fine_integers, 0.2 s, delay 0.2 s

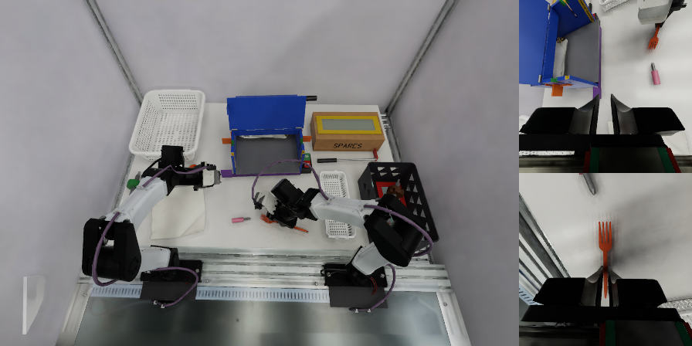R 175 -66 23, 12 41 -90, 96 -28 0, 7. L 290 162 137, 27 -83 -48, -91 -6 -41, 20. Camera -171 2 960, 51 2 -86, 3 -100 0
17501,-6564,2301,-22618,-17010,-5084,715,28990,16153,13732,15594,-18502,13253,1997

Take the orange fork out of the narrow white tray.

17501,-6564,2301,-22618,-17010,-5085,2590,28982,16131,13746,15571,-18499,13266,2014
